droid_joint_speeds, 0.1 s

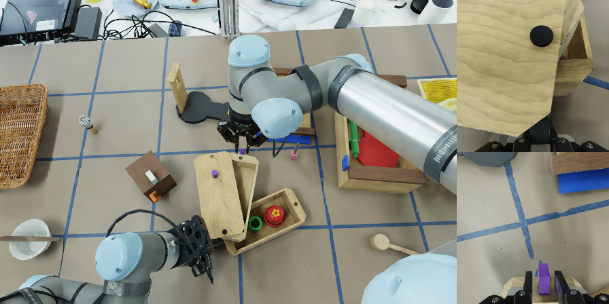R joints 110 -63 91 -111 -85 32, 512 -20 100, -17 5 -98, -23 -97 -1, 26. L joints -101 -98 -157 -1 67 57, 271 79 21, 15 -43 -89, -95 -33 0, 18. Camera 174 -3 817, 41 3 -91, -3 -100 -4

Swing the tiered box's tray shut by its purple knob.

[0.00, 0.01, 0.00, -0.02, 0.00, 0.00, 0.71, 0.00, 0.00, 0.00, 0.00, 0.00, 0.00, 1.00]
